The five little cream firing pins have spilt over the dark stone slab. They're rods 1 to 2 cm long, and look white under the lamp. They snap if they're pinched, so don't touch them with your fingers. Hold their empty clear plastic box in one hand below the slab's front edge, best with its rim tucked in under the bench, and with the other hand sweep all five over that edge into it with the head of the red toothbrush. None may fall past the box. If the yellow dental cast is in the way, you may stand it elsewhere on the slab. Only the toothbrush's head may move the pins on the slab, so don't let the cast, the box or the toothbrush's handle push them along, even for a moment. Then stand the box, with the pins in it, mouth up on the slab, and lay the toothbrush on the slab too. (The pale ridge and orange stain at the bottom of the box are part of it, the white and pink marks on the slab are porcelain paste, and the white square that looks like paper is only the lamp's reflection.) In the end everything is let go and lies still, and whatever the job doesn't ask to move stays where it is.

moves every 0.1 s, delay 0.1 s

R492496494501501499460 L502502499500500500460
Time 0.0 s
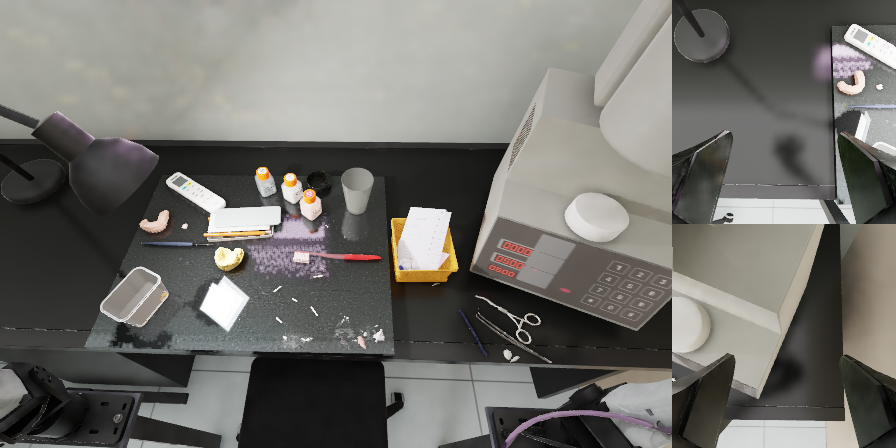C554 R654586330502555583600502497087 L345585340502554584600502497087

R485492488501501498460 L504504499499501500460
R473486481502502496470 L507507498499501501474
R465476476504503493493 L508506497
R462473473504503492500 L510505496500501502500
R461476475504503492500 L512501497501502503500
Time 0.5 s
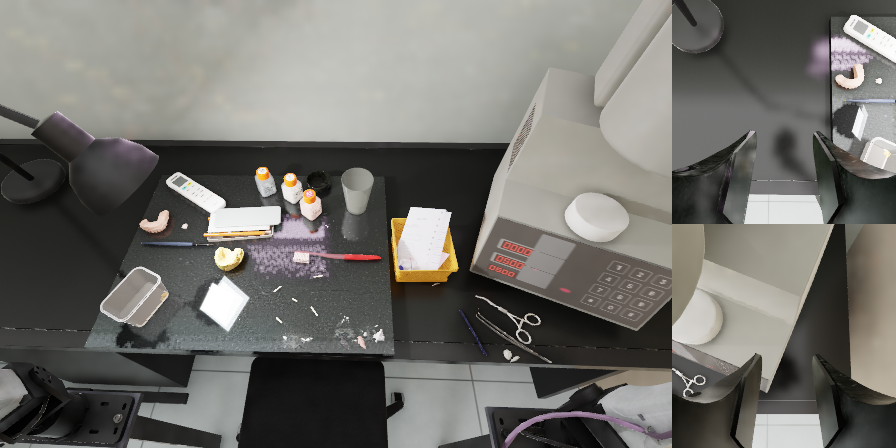C554 R646583324506553584600498495042 L346590339503558582600499497046

R460484478503502495500 L513500497501502504500
R457491478502501497500 L514503497501503504500
R469494484 L510500498501502504500
R466498486500500499500 L510501497501502504500
R461503488500498500500 L512502497501502504500
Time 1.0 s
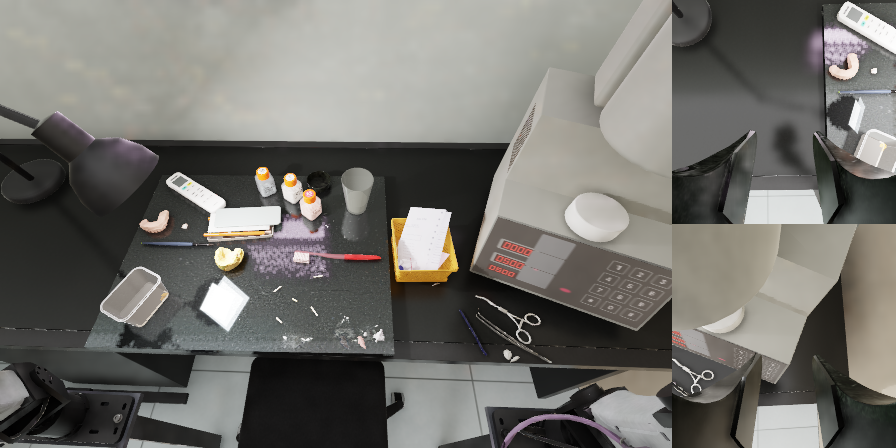C554 R634577317511549586599489493042 L350593338504559580600500495046

R452506487499497500500 L515506495501503504500
R461502490 L512502496502502504500
R460504493499496500500 L511501497502502504500
R460511494498495502500 L511502497501502504500
R453518494496493503500 L514505496501503504500
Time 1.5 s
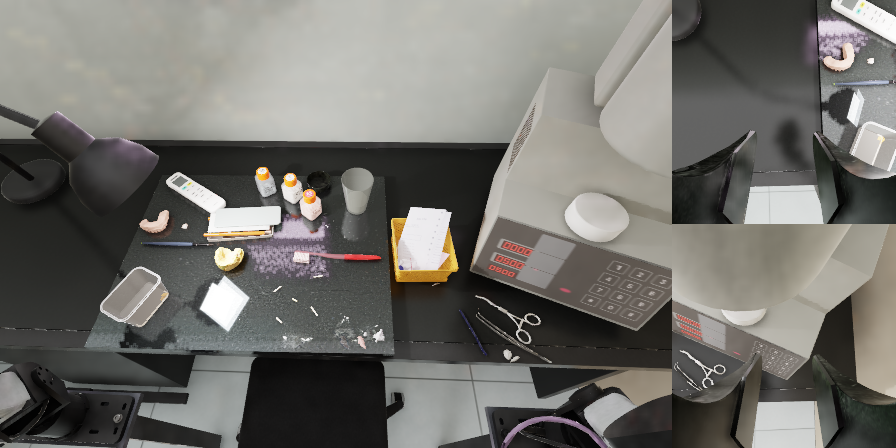C554 R620578314508548587599485499042 L355597336505561579600502492046

R463512494497495502500 L511502496501502504500
R463512496497493502500 L511502495501502504500
R463516498495491503500 L512503495501502504500
R458520499494489503500 L515506494501503503500
R457520501493487503500 L517508492501503503500
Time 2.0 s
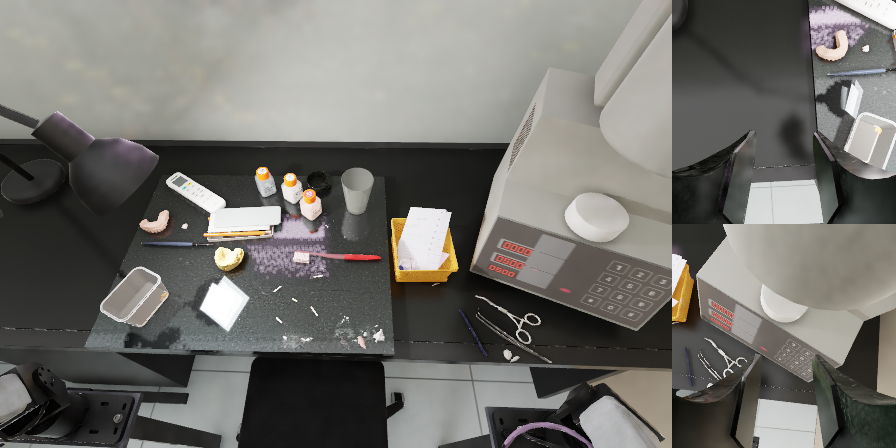C554 R604583315495551586598485515042 L361602333507564577599503489046

R457519502492486502500 L518508491501503504500
R469514501493489501500 L515505493501502503500
R472513504493489500500 L515506493501502503500
R471514508492487500500 L516508491501502503500
R464516513490483499500 L520512488500503502500
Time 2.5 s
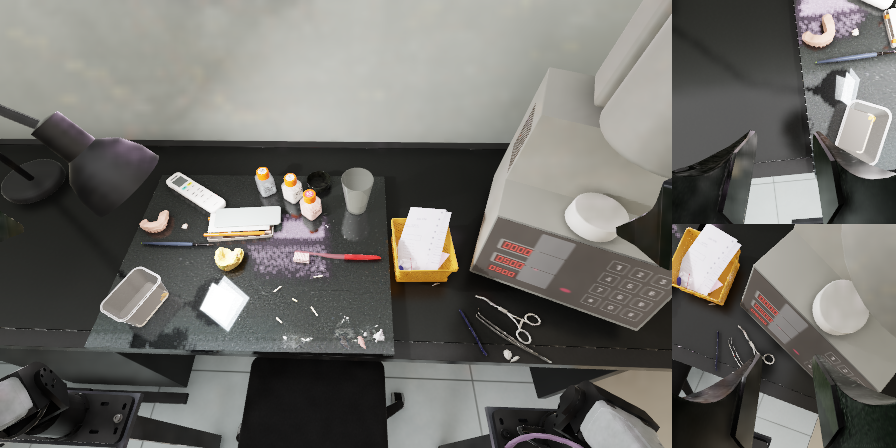C554 R587588316475558578591487539042 L368607329509566575598506483046

R464516517489483499500 L521511487500503502500
R479510514493491498500 L514506491
R480506515495492497500 L512508491500501502500
R476502517496490496500 L513510490500501501500
R474499515498490496500 L513509490
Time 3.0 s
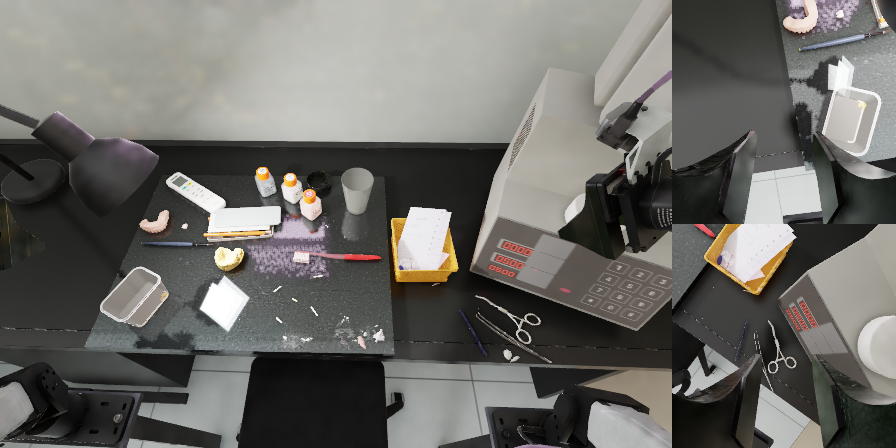C554 R574597322460569560579494561042 L374612325511567573597508478046

R472497518499490496500 L512508490500501501500
R472498520499490496500 L512508490500501501500
R470496520499490496500 L513510489
R467498521499490496500 L512510488500501501500
R466500520499490496500 L511509488500501501500
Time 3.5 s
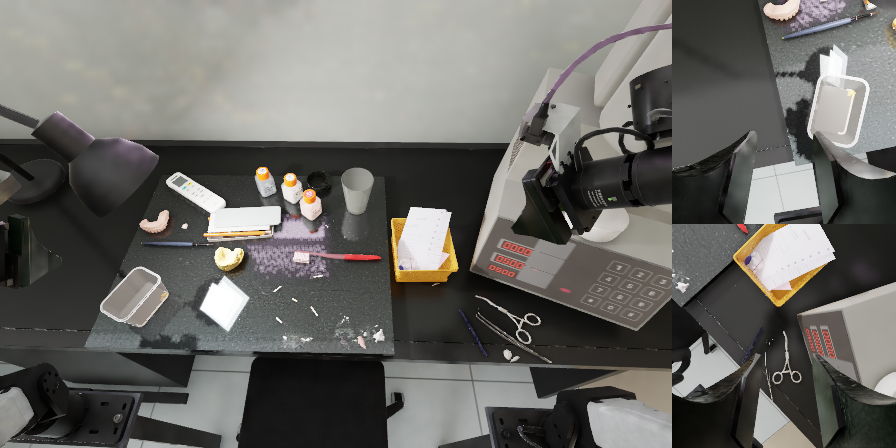C554 R560601328453576545565496576042 L380616321513568572596509474046

R463501520499489496500 L511510488499501501500
R475497516501494497500 L508508491
R475499515501495497500 L508509490499500500500
R472500515501494497500 L508510488499500500500
R463503518500491496500 L511512486499502500500
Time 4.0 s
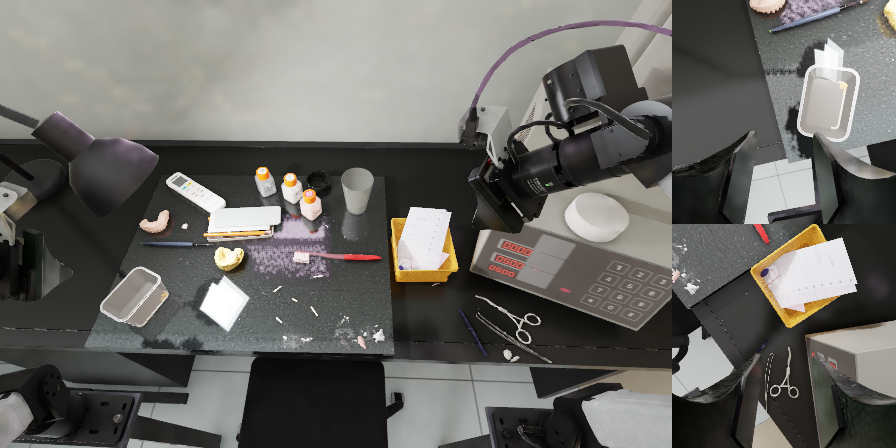C554 R547605333451581534553497585042 L384620318514568572595511470046

R472501515501494497500 L508509489
R473503514501495497500 L507510488498500499500
R471503513501495497500 L508511488498500499500
R463506516501493497500 L510513485498502500500
R471505513501495497500 L508510488
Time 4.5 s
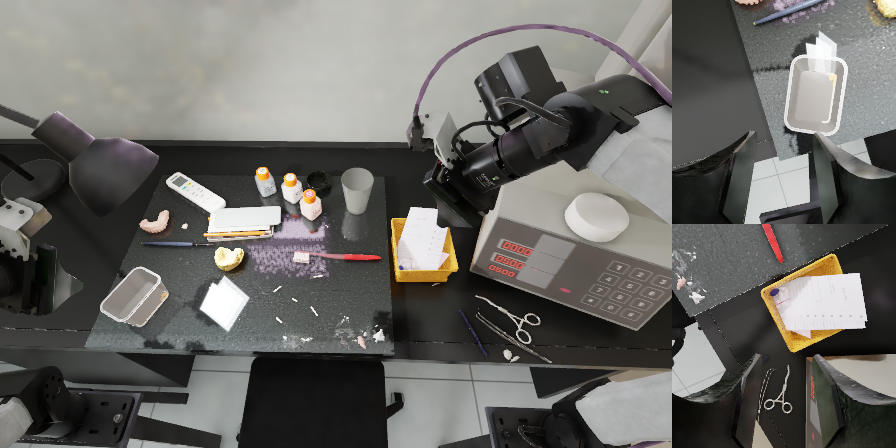C554 R534610337452584525542497591042 L388624314518569570593511466046

R473508512500495497500 L506510488498500500500
R471507513501495497500 L507512488498500500500
R463511514501493497500 L508514486498501500500
R472509510501495497500 L506511489
R473512510501495497500 L505511490498499499500
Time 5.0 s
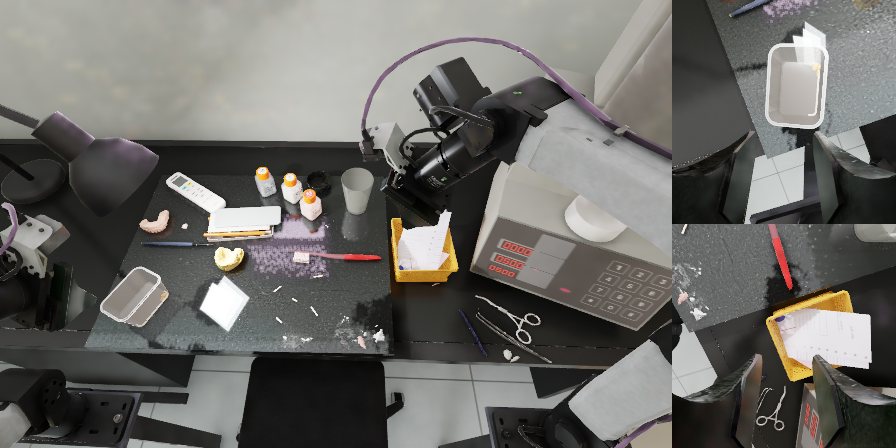C554 R522618340454587517533499595042 L392629310521570568591511461046

R472512511501495497500 L506512491498500499500
R465516513501494497500 L508515489498501500500
R472513510501495497500 L505510492
R474515509501495497500 L506510495499499500500
R473516510501495497500 L506511497498498500500
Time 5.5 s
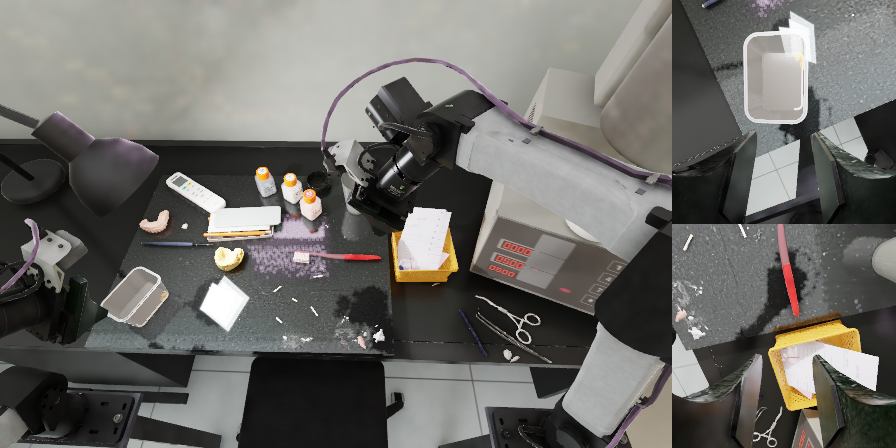C554 R512626342457589511526500596042 L395633307523573565590510457046

R467520512501494497500 L510514497498500500500
R474517508501495497500 L506508500
R477521507501495496500 L505505505501496499500
R478522508501494497500 L507504509501496499500
R472527511501494497500 L510506511501497499500
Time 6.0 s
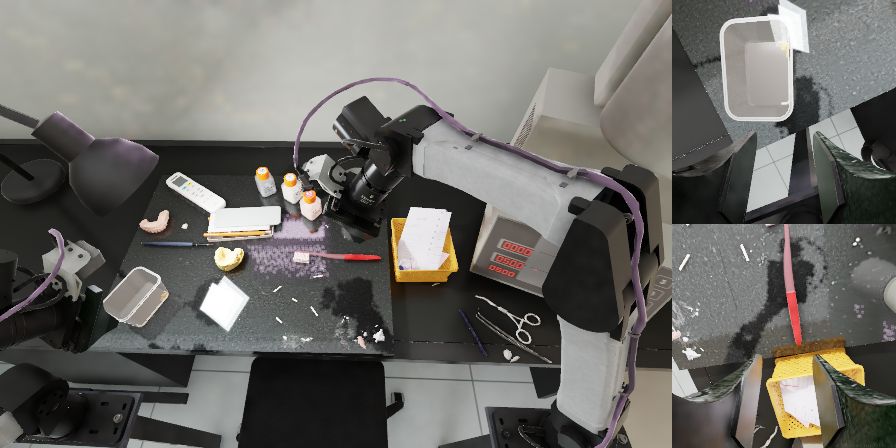C554 R502635345459591507521501598042 L398638305525576561588508453046

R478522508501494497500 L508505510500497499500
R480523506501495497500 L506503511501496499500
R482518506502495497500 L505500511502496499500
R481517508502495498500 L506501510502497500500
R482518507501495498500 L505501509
